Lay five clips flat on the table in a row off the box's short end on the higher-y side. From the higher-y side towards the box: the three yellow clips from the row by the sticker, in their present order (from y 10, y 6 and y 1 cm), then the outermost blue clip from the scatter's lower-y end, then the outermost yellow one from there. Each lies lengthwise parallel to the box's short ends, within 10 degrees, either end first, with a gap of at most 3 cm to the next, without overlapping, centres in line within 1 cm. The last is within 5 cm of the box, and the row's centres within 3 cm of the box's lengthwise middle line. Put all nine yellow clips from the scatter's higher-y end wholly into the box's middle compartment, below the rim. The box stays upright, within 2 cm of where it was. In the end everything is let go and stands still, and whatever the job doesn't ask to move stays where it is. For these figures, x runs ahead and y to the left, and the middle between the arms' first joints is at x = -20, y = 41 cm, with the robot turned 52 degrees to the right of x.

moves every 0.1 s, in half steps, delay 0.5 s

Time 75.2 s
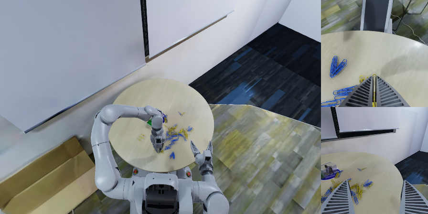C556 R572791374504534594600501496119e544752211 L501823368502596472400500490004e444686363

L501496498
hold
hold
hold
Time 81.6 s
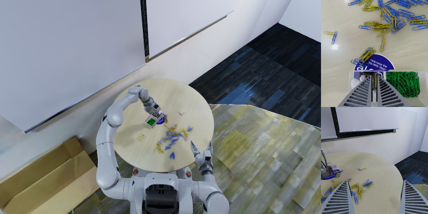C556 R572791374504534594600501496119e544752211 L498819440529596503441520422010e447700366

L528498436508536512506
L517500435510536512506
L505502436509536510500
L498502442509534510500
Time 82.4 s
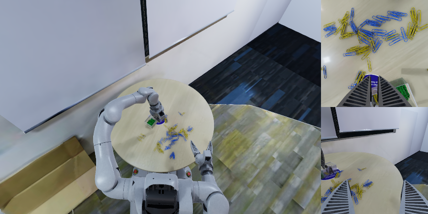C556 R572791374504534594600501496119e544752211 L505811421516599502413515453015e448684362

L485506448512534507500
L487506448512532505500
L485506446514532504500
L485506446514534504500
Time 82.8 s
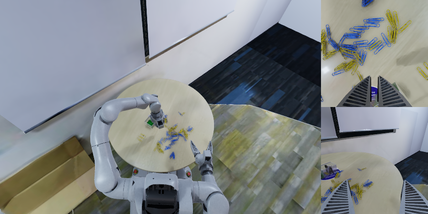C556 R572791374504534594600501496119e544752211 L503813409510599507403511478015e445677359

L487506446513534503500e471484485
L487508446513534503500e468488488
L485510440513532501500
L486510437514532498500
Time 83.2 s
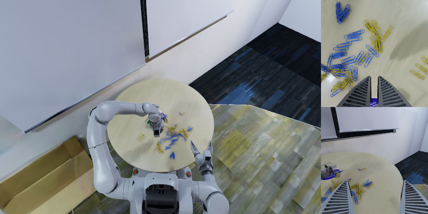C556 R572791374504534594600501496119e544752211 L500816399508599514400507503015e442672356

L493504462508518498500
L497504468506514498500
L493508469508518500500
L493510462508518498500
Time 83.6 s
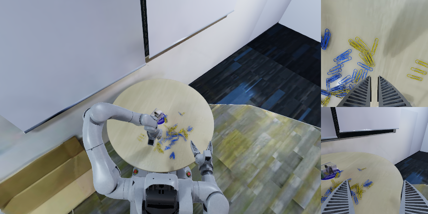C556 R572791374504534594600501496119e544752211 L496818388509597521404503529015e438669353

L497506474506512498500
L499510484504508499500
L498514494504506499500
L498516494
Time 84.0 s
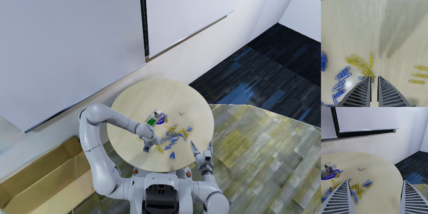C556 R572791374504534594600501496119e544752211 L494820380513596526410501543015e435668352

L502512493500502500500
L502510493500504500500
L501510496e495512505
L499510496501502498500e493514506
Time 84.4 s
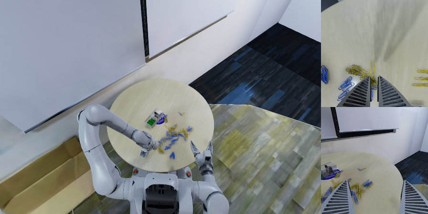C556 R572791374504534594600501496119e544752211 L493823376516595528413500550015e435669353

L499510498
L501506498
hold
hold
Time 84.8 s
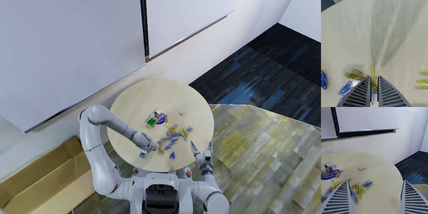C556 R572791374504534594600501496119e544752211 L493825375516595528414500552015e435670354

hold
hold
hold
hold
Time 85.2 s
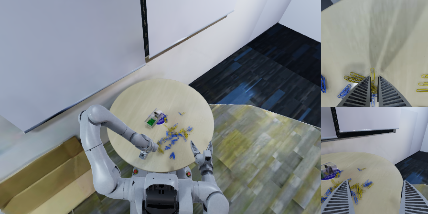C556 R572791374504534594600501496119e544752211 L493826375517594528415500552015e435672355

L504504501500502500500
L507508502
L508508506
L505504505
L503504503
L503506503
L503504503
L503504503
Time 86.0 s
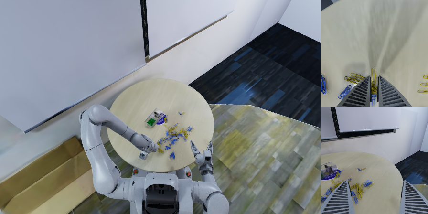C556 R572791374504534594600501496119e544752211 L494828375518594528415500553015e435673356

L501502504
L501502504
hold
hold
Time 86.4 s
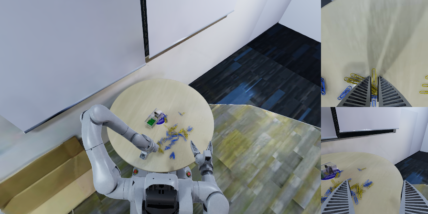C556 R572791374504534594600501496119e544752211 L494829375518594528415500553015e436674356

hold
L501502504
hold
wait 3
L500502500500500500493
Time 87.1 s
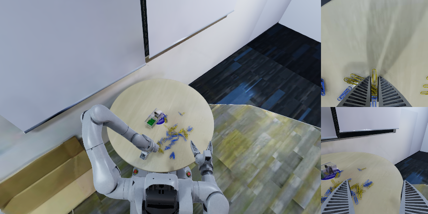C556 R572791374504534594600501496119e544752211 L494829375518594528415500553015e436674357

L501502502500500500493
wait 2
L500498500
L500496500
L500488500
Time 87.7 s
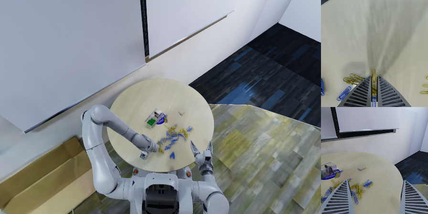C556 R572791374504534594600501496119e544752211 L494829375518594528415500553005e436675357

L499482498
L496472516
L491464536
L492472531
L497488513
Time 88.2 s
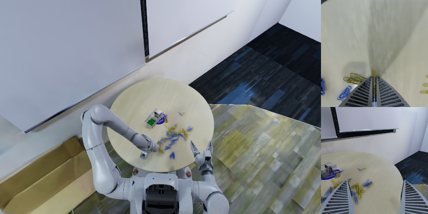C556 R572791374504534594600501496119e544752211 L494828376518594528415500553005e436673356

hold
hold
L499500496
L499500496
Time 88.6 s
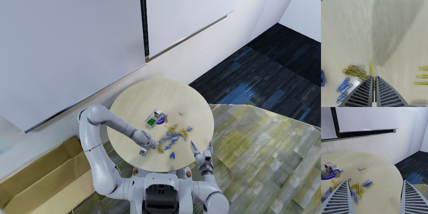C556 R572791374504534594600501496119e544752211 L494823381518594528415500553005e435670354

hold
hold
hold
L500502492491500507511
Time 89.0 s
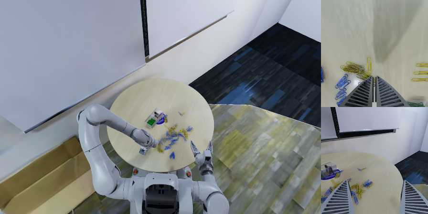C556 R572791374504534594600501496119e544752211 L493823381518594528415500553005e434669353

L499504484481500514511
L496508485472502518507
L494508487469502521500
L495508491469502521500
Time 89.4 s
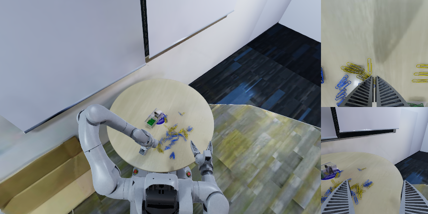C556 R572791374504534594600501496119e544752211 L493823381518594528415500553005e436669353

L497510488469504521500
L497510488467504522500
L496510487467502522500
L497514488476502517500
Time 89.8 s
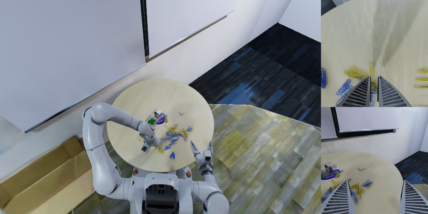C556 R572791374504534594600501496119e544752211 L493823377507599510415501552015e444669354

L497516490483502513500
L495516491484502511500
L496512493488502508500
L496510495495502505500
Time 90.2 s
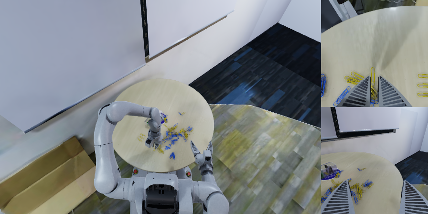C556 R572791374504534594600501496119e544752211 L493824375493599487415501553015e458676358

L497506497
L498504499
L496502501e493504504
L496502501e493504504
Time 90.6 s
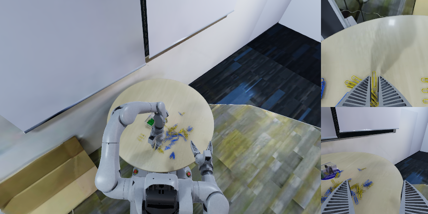C556 R572791374504534594600501496119e544752211 L493826374486596476415501553015e467685360

hold
hold
hold
L500506500
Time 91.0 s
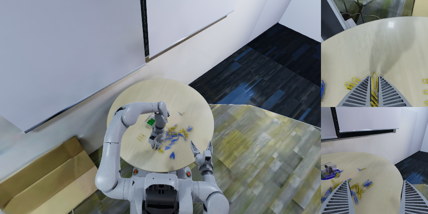C556 R572791374504534594600501496119e544752211 L493826374484596476416500554015e469688360

L500510500
L500508500
L499506504
L499506504
L499506504
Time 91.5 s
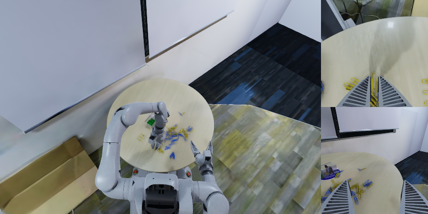C556 R572791374504534594600501496119e544752211 L493827373484596476416500554015e468688360

L500504506
L498504507
L498504507
L500502506
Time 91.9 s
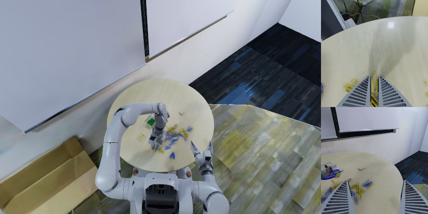C556 R572791374504534594600501496119e544752211 L493828373485596475416500554015e468689361

L500502506
L500502506
L500502506
L499502504
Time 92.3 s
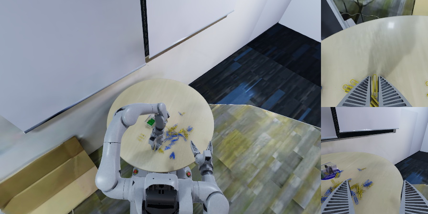C556 R572791374504534594600501496119e544752211 L493829373485596475416500554015e468690361

hold
hold
hold
hold
hold
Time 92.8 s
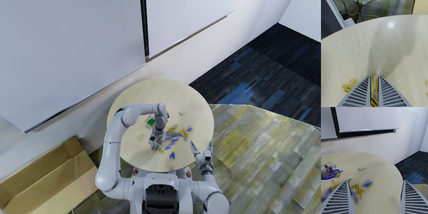C556 R572791374504534594600501496119e544752211 L493829373485596475416500554015e468690361

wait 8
L499502504
L499502504
hold
L499502504
L499502504
L499502504
L499502504
L499502504
L499502504
L499502504
L499502504
L499502504
L499502504
L499502504
L499502504500500500492
L499502504500500500492
hold
hold
L501498498
L502496499
L502490499
L502482499
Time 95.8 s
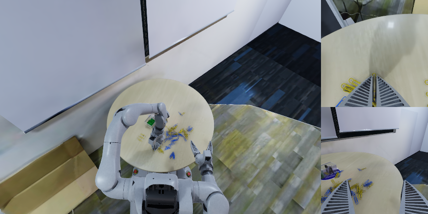C556 R572791374504534594600501496119e544752211 L492830374484596476416500554005e468690361

L497468518
L491460536
L494472529
L498490509
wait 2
